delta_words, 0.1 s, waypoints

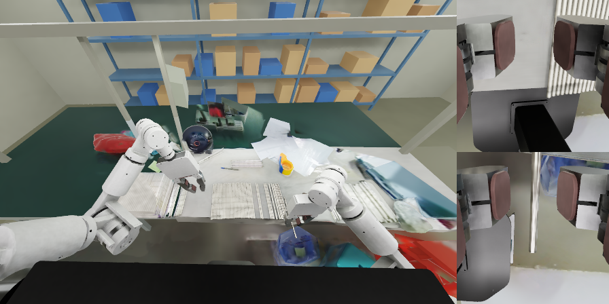R 332 863 293, -1 100 0, 100 1 2, 48. L -174 767 444, 27 96 1, 96 -27 2, 42. Base. Camera 886, -1 73 69, 100 1 0

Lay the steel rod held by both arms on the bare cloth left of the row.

R right 2 down 2 away 1 cw 1 close 3 L right 0 cw 1 open 6 B500500500
